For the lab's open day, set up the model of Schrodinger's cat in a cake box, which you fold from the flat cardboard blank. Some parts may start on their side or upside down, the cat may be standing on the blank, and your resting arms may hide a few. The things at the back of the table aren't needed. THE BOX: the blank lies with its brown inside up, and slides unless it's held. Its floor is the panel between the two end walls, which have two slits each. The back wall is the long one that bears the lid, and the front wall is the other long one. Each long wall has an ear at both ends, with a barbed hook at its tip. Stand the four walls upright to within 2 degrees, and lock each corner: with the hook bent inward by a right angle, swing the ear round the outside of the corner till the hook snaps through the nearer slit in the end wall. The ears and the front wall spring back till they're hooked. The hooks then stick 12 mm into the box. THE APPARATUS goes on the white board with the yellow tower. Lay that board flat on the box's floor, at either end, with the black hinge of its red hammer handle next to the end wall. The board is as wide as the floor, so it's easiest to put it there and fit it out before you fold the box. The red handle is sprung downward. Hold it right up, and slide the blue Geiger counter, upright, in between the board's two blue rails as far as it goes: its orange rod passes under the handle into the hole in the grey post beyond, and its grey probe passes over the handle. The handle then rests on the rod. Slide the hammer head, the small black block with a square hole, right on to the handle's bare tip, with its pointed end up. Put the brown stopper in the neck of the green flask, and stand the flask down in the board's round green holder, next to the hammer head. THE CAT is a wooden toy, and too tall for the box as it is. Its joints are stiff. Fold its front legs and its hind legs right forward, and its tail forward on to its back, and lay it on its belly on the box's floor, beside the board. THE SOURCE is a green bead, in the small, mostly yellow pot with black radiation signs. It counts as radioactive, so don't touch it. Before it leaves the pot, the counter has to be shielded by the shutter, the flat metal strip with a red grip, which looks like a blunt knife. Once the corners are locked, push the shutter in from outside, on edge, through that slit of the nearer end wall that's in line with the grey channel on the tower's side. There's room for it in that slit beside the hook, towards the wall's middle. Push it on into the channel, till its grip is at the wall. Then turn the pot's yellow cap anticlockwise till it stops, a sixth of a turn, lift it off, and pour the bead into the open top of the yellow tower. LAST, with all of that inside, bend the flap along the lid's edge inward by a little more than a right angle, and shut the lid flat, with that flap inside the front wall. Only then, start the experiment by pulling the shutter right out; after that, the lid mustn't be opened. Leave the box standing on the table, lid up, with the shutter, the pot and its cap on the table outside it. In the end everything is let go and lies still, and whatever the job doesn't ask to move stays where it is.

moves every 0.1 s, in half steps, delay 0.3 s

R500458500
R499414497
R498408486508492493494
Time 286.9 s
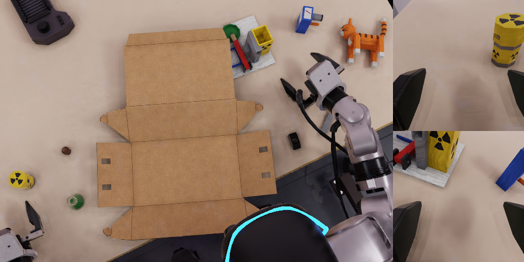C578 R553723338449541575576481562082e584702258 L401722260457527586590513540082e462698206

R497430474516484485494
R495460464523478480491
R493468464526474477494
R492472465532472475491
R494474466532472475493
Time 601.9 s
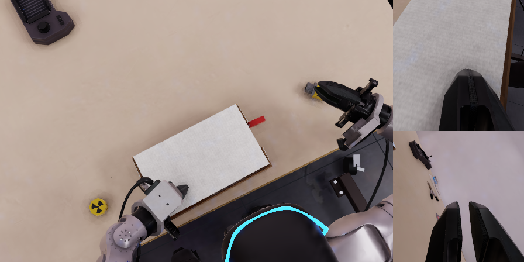C578 R554693317410488541527409531012e596669271 L494710271560557556568501427000e455686204

R485522462461500493500 L499510493
R479524459459500494500 L499510493
R479524459459502494500 L499510493
R482526458457502493500 L499510493
R482528458457502493495 L499510493
R482528458457500493495 L499510493
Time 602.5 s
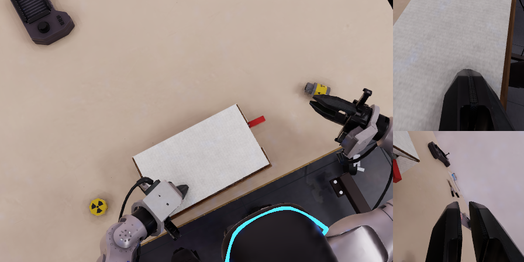C578 R552696310409503542520417551012e597662269 L494710271560557556568501427000e455686204

R483528457457500493500 L499510493
R484528455455502492500 L499510493
R484528455455502492500 L499510493
R484528455455502492500 L499510493
R484528455457500493495 L499510493
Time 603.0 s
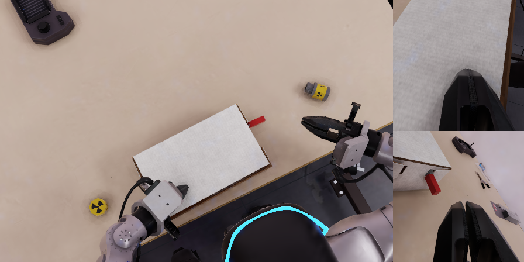C578 R548702301410522538516435575005e596655268 L494710271560557556568501427000e455686204

R484528453456500490495 L499510493
R483526452456500490500 L499510493
R483526452455502492500 L499510493
R484526455459502494500 L499510493
R487522461463500494500 L499510493
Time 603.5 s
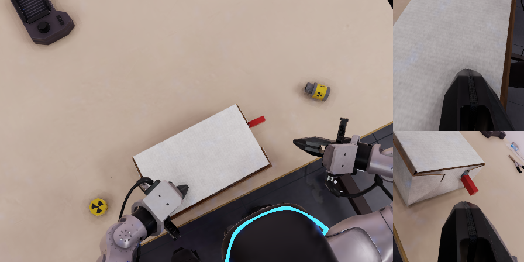C578 R545707292413539528512461591000e595651267 L494710271560557556568501427000e455686204

R489518466469500495500 L499510493
R493512477482500496500 L499510493
R492510479486500498500 L499510493
R494510480486498498500 L499510493
R492510479483498499500 L499510493
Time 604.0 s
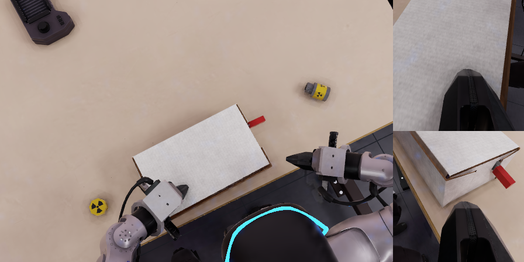C578 R542711284415550518512485598000e594649267 L494710271560557556568501427000e455686204

R492508479483498499500 L499510493
R492508479483500499500 L499510493
R492508479484500497500 L499510493
R494506484490500498500 L499510493
R496502489 L499510493
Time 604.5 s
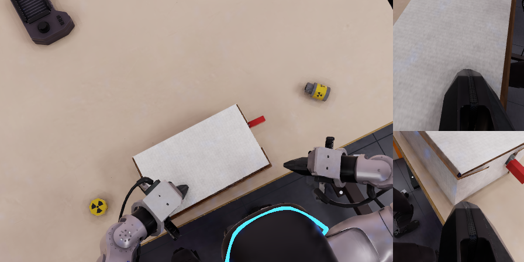C578 R541713282416554512511495599000e594648267 L494710271560557556568501427000e455686204

R497500492 L499510493
R496500494 L499510493
R497500492 L499510493
R497500492 L499510493
R498500495 L499510493
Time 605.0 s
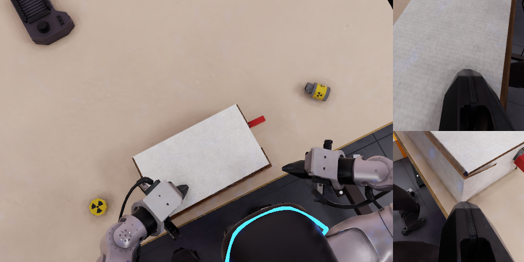C578 R541714280418556511512499599000e594648267 L494710271560557556568501427000e455686204

R498500495 L499510493
L499510493
L499510493
L499510493
L499510493
L499510493
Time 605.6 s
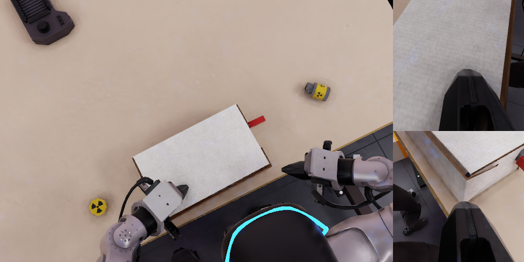C578 R541714280417555510512500599000e594648267 L494710271560557556568501427000e455686204

R481502493 L499510493
R467504487499498502500 L499510493
R470504488 L499510493
R473502492 L499510493
R474502494 L499510493
R472500494 L499510493
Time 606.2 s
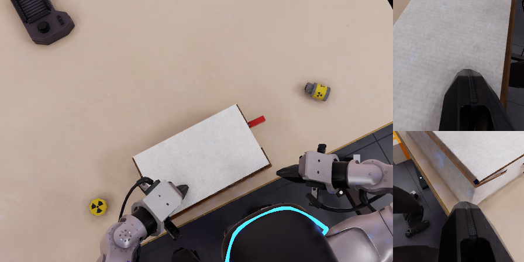C578 R537714278417555509511501599000e595650267 L494710271560557556568501427000e455686204

R478502494 L499510493
R483500503 L499510493
R488500512 L499510493
R492498512 L499510493
R492498512 L499510493
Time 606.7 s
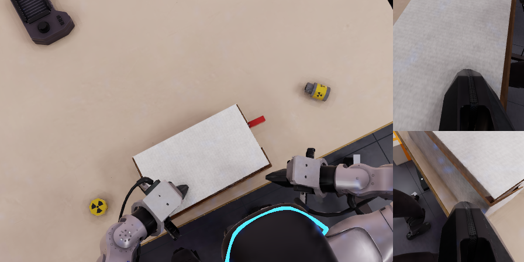C578 R532715276417555508511501599000e596652267 L494710271560557556568501427000e455686204

R492500516 L499510493
R493498514 L499510493
R495498511 L499510493
R498498510 L499510493
R498498510 L499510493
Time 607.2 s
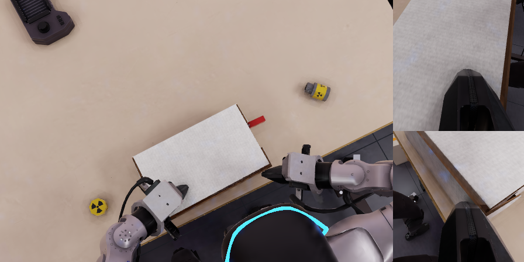C578 R531715278417555508510501600000e596654268 L494710271560557556568501427000e455686204

R498498508 L499510493
R498498508 L499510493
R497498507 L499510493
R497498505 L499510493
R498498504 L499510493
L499510493
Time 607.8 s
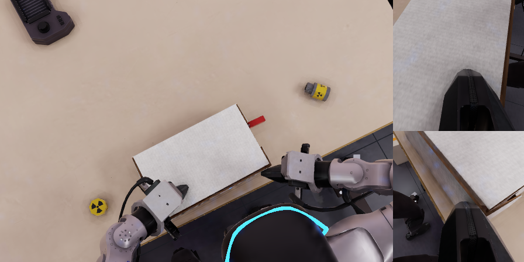C578 R530715278417555507510501600000e596654268 L494710271560557556568501427000e455686204

L499510493
L499510493
L499510493
L499510493
L499510493
R515496496 L499510493
R531494490 L499510493
R551490504500498500514 L499510493
R562488518499494497505 L499510493
R540488532500484487506 L499510493
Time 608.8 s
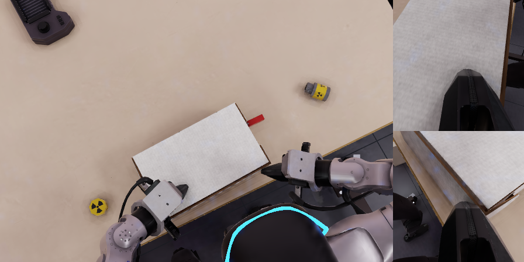C578 R531714279417554509512500599000e596653268 L494710271560557557568501427000e455686204

R517490539500476476500 L499510493
R498494543502470468514 L499510493
R497496545502470463510 L499510493
R494496546504470464515 L499510493
R496496547504472462510 L499510493
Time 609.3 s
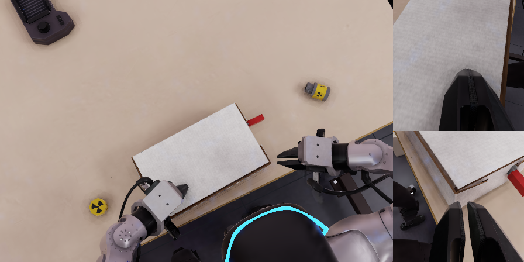C578 R538710285420560503501497600011e594647267 L494710271560557557568501427000e455686204

R497494549504472462513 L499510493
R501494555508472460509 L499510493
R505494555507476461506 L499510493
R512498550506482463500 L499510493
R514504540504488469500 L499508493
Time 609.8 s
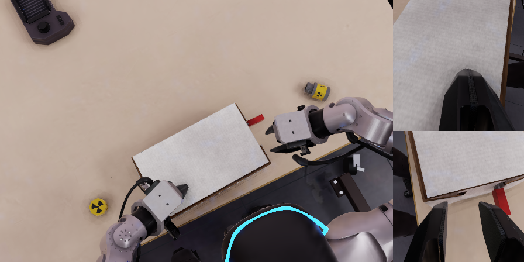C578 R533708294436576485474496596033e594656271 L494710271560557557568501427000e455686204

R515506525501494478500 L499510493
R512504521501496483500 L499510493
R507500519501494487500 L499510493
R501498521501492487500 L499510493
R504498520501492487500 L499510493
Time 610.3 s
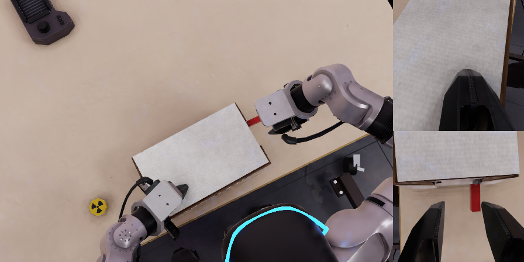C578 R532707302454587481459498591037e588665281 L494710271560557557568501427000e455686204

R502496519501492487500 L499510493
R502496519501492487500 L499510493
R502496514502496490500 L499510493
R507498510501498494500e494486504 L499510493
R505498504e500486500 L499510493
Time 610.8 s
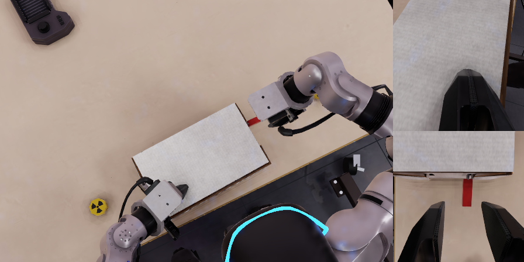C578 R531707305463590479452501588037e583666284 L494710271560557557568501427000e455686204

R505496503 L499510493
R505498503 L499510493
R504494506 L499510493
R502494505 L499510493
R503494504 L499510493
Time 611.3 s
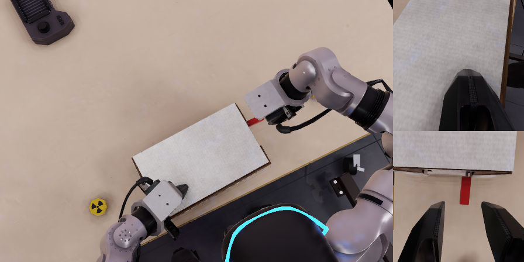C578 R532707306467592478450502587037e582665286 L494710271560557557568501427000e455686204

R501496503 L499510493
L499510493
L499510493
L499510493
L499510493
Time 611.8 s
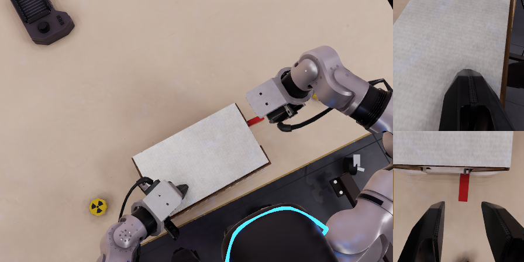C578 R532707307466592479451502587037e582664286 L494710271560557557568501427000e455686204

R496518498502504501500 L499510493
R494534499502508501500 L499508493
R494538499502508501500 L499510493
R493532497 L499510493
R494530495500502500500 L499510493
R494526495 L499510493
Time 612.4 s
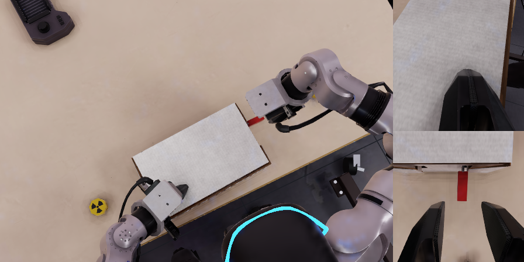C578 R532709307465592481455501589037e582665285 L494710271560557557568501427000e455686204

R494522495 L499510493
R494520495 L499510493
R494522495 L499510493
R494522495 L499510493
R495518496 L499510493
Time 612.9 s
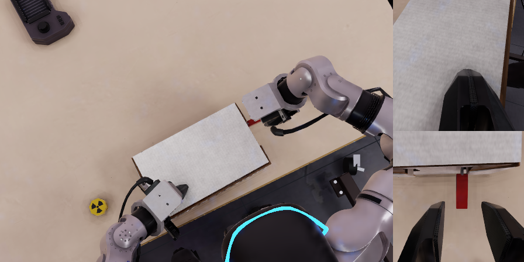C578 R531714307464592482456501590037e582668286 L494710271560557557568501427000e455686204

R497512496 L499510493
R499508497 L499510493
R499508497 L499510493
R500508496 L499510493
R498506495499500497463 L499510493
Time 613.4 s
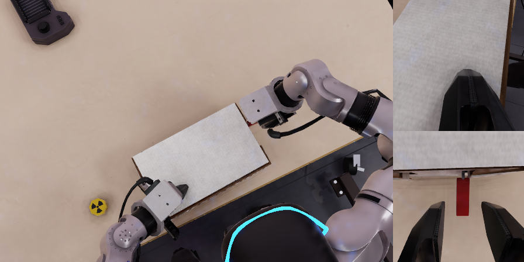C578 R530717306465592482456500590037e581669286 L494710271560557557568501427000e455686204

R499504497499500497463 L499510493
R498502499500500500478 L499510493
R498500499500500500489 L499510493
R498500499500500500489 L499510493
R498500499500500500489 L499510493
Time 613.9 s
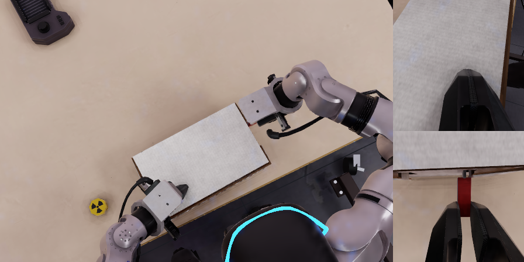C578 R530717306465592482457501590012e581669286 L494710271560557557568501427000e455686204

L499510493
L499510493
L499510493
L499510493
L499510493
L499510493
L499510493
L499510493
R507498503 L499510493
R514494507 L499510493
R530494516 L499510493
R546494524 L499510493
R554494530 L499510493
R553494529 L499510493
R536494521 L499510493
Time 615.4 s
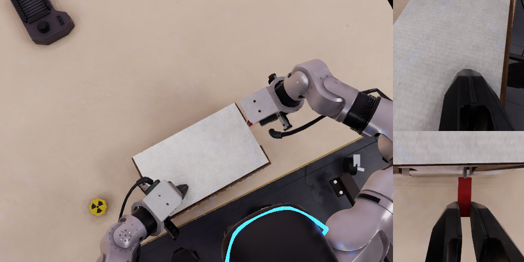C578 R532717307465592482455501589012e582669285 L494710271560557557568501427000e455686204

R535494521 L499510493
R535494521 L499510493
R541494521 L499510493
R530492516 L499510493
R527492513 L499510493
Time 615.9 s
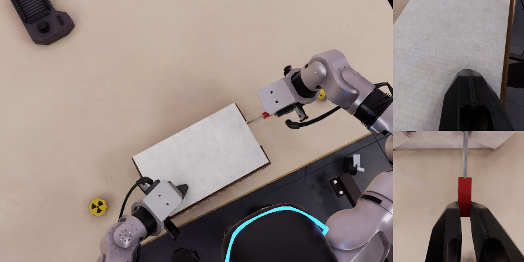C578 R539718311465592481455501589012e584668284 L494710271560557557568501427000e455686204

R525494512 L499510493
R527494513 L499510493
R526494514 L499510493
R527492513e503484499 L499508493
R527494513e503482499 L499510493
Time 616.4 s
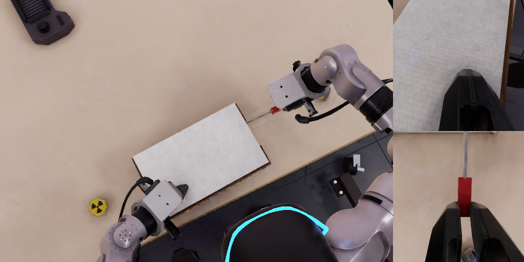C578 R543718313465592481455501589012e585668283 L494710271560557557568501427000e455686204

R522496506 L499510493
R516500503 L499510493
R512494503 L499510493
R511492505 L499510493
R509492504 L499510493
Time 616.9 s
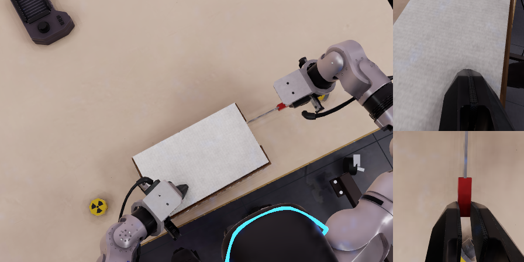C578 R546718315466592481454501589012e585667284 L494710271560557557568501427000e455686204

R511494505 L499510493
R507496503 L499510493
R504496502 L499510493
L499510493
L499510493
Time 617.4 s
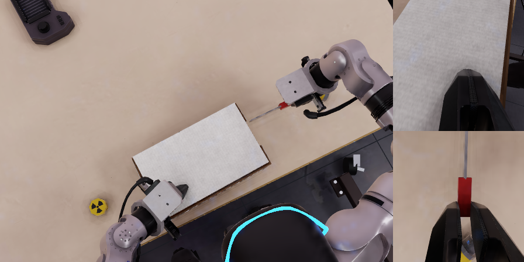C578 R547717316466592482456501590012e585666283 L494710271560557557568501427000e455686204

L499510493
L499510493
R499506502498514499490 L495484491
R496512505499528497490 L492458489
R495514506498534495490 L468450478
R496516505498534495490 L453452474504502497500
R496514505497528496490 L448464478507502499500
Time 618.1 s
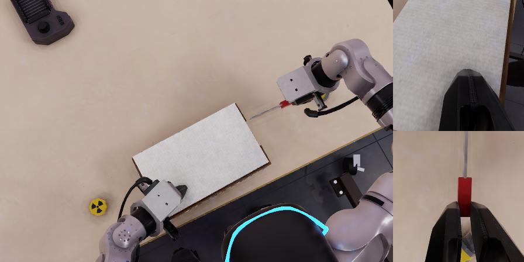C578 R548717316465592484461501592012e585666283 L492709271558560555569500428000e454685203

R494512504499524497490 L441462485513502501500
R497512505499526497490 L434466480512502503500
R494514504499526497490 L426470474510502502500
R494514504499526497490 L423470475510502502500
R491514505499526497490 L422472473507502503500
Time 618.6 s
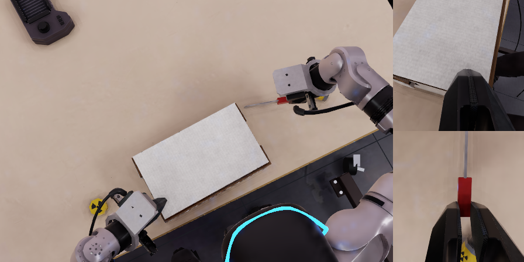C578 R547719318465593491483503598012e585666283 L482703264559560553569495428000e455679196

R488514503499524497490 L425474472507502503500
R491510500498516499490 L451480482507502503500
R493514501498508499490 L458484485507502503500e499482493
R491518500 L461486484e498476495
R493522501 L459482483
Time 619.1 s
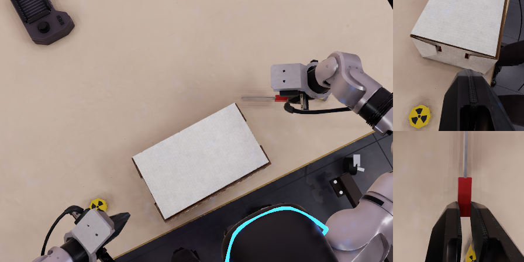C578 R547722319466594497503504600012e585666283 L467699257559559554569497428000e457677191

R497520501500502500490 L466480488506502501500
R496518500 L472484489
R496516498 L477486492
R494514499 L481486493505502503500e496474498
R494510499500500500490 L485488495505502503500e496470498
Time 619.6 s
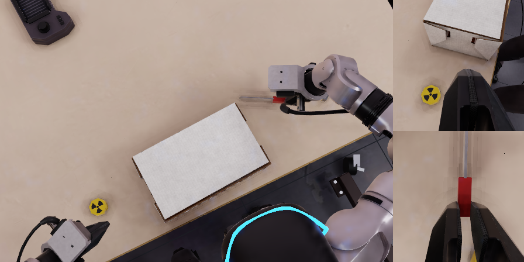C578 R546725319466594497506505600012e584668284 L458698253559559555569497428000e457674190

R495514497 L493486501508502502500
R495518497 L497484507510502502500
R495522497 L499488506506502501500
R495518497 L498490504
R496512498 L500490504e498482499
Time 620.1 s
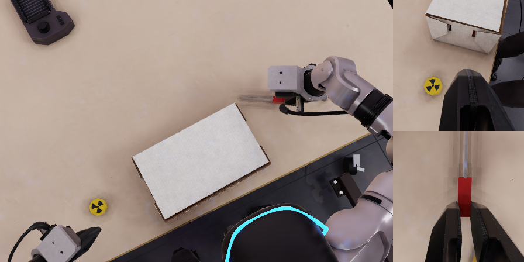C578 R546727319466594498507504600012e584669284 L455698251559560554569497428000e456671190

R496506498 L501490503e498482499
R496506498500498500518 L500490504
R495506497500498500518 L498492504
R496506498500498500514
R496504498
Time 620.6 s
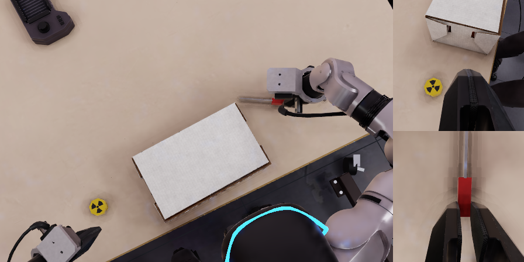C578 R546728319466594498507505600013e584670284 L455697252560559554568497427000e456669190

hold
hold
hold
hold
hold
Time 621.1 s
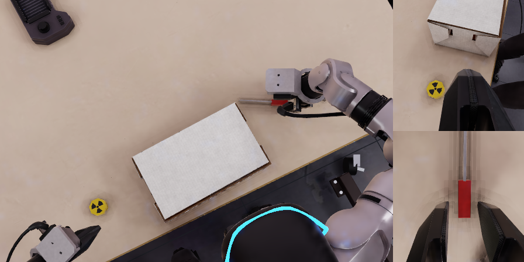C578 R545729318466594498506505600029e584670284 L455696252560558555568499427000e456669190

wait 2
R506478501 L500500500499500502530
R511458501 L500500500499500502530
R513438500500500500506 L500500500500500500540
R511436501502500501506 L500502500500500500534
R505450498 L500502500500500500521e499486502
R503458499499500502525 L500502500500500500506e499482502
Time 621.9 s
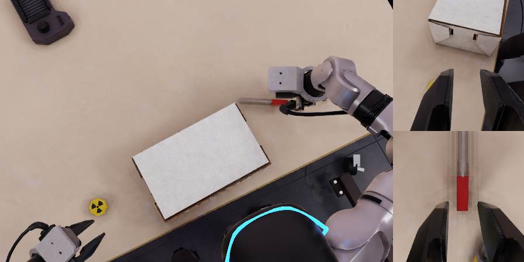C578 R547725319467594498506504600030e584668284 L455696252559559555568499427033e456668190

R500462500499502502525
R502464501499502502513 L501496503
R504470502
R504474502
R503474504
